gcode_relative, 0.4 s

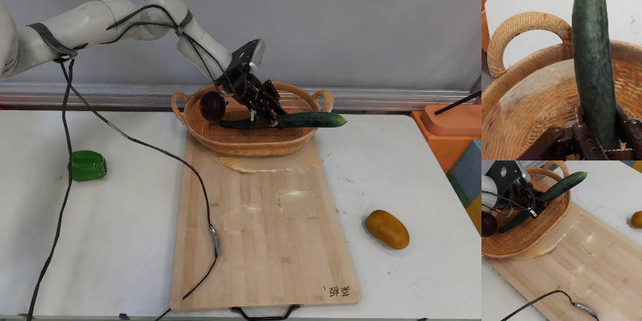R 732 -64 92, 21 -69 -69, -97 -9 -21, 33. Camera 97 -188 629, 63 24 -74, 36 -93 1

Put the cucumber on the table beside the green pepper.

G91 G1 X-13.1 Y-17.5 Z57.7 A0.0 B-0.1 C0.1 S0.0
